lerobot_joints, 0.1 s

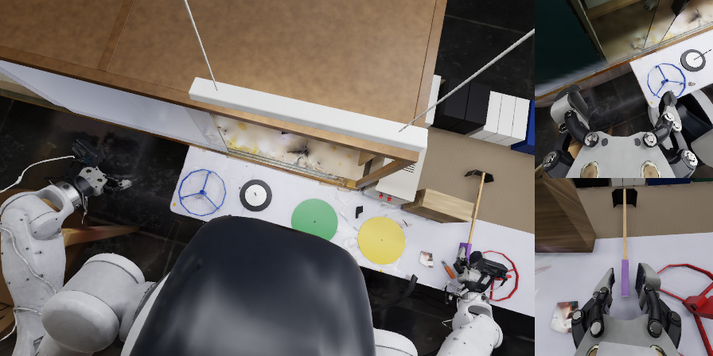R joints -111 -46 116 -52 -58 -39 -20, 286 -667 25, 92 -5 -39, -6 -100 0, 38. L joints 134 -67 -144 -122 34 -49 -42, 257 447 213, 74 -30 -60, -39 -92 -2, 120. Camera 183 0 1027, 17 4 -98, 25 -97 0
{"right_j1.pos": -110.7, "right_j2.pos": -45.7, "right_j3.pos": 115.7, "right_j4.pos": -52.4, "right_j5.pos": -58.1, "right_j6.pos": -39.0, "right_j7.pos": -19.8, "right_grip.pos": 31, "left_j1.pos": 133.9, "left_j2.pos": -67.2, "left_j3.pos": -144.1, "left_j4.pos": -121.7, "left_j5.pos": 34.3, "left_j6.pos": -49.0, "left_j7.pos": -41.6, "left_grip.pos": 100}

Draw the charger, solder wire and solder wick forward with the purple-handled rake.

{"right_j1.pos": -106.6, "right_j2.pos": -45.4, "right_j3.pos": 112.7, "right_j4.pos": -47.6, "right_j5.pos": -60.4, "right_j6.pos": -39.6, "right_j7.pos": -22.4, "right_grip.pos": 28, "left_j1.pos": 133.9, "left_j2.pos": -67.2, "left_j3.pos": -144.1, "left_j4.pos": -121.7, "left_j5.pos": 34.3, "left_j6.pos": -49.0, "left_j7.pos": -41.6, "left_grip.pos": 100}
